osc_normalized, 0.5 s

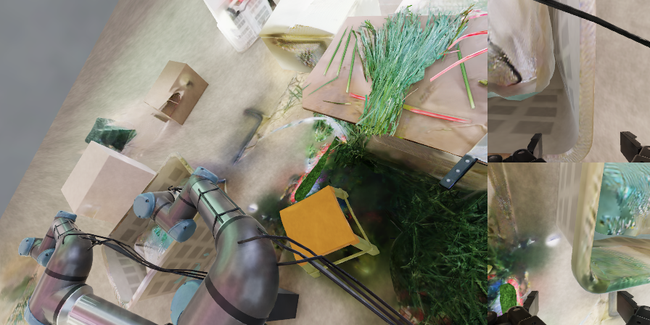R 319 549 407, 36 18 -92, 40 86 32, 87. L -21 1204 413, 7 12 -99, -87 49 0, 87. Camera 158 -208 1134, 31 61 -73, 24 -79 -56

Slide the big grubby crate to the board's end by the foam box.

[0.016, 0.054, -0.032, 0.004, -0.006, -0.001, -0.99, 0.000, 0.000, 0.000, 0.000, 0.000, 0.000, -1.00]
